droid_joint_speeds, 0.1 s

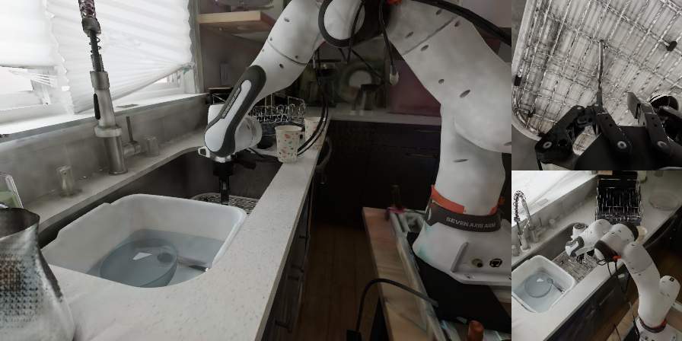R joints 0 40 -13 -106 16 148 -47, 621 -146 -146, 2 -1 -100, -40 92 -2, 38. Camera 296 625 305, 25 -90 -37, -96 -26 0

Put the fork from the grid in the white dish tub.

[-0.03, 0.04, 0.00, 0.07, -0.01, -0.03, -0.03, 0.55]
